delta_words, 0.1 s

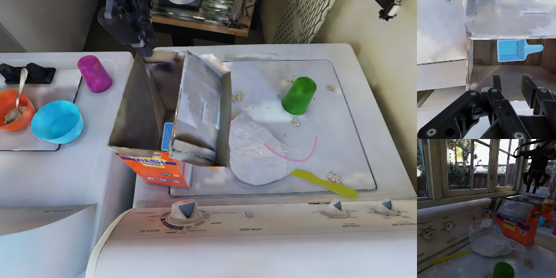R -103 262 311, 12 99 -5, -10 -4 -99, 31. Camera 547, 0 89 45, 100 0 0

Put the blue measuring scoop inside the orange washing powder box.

done
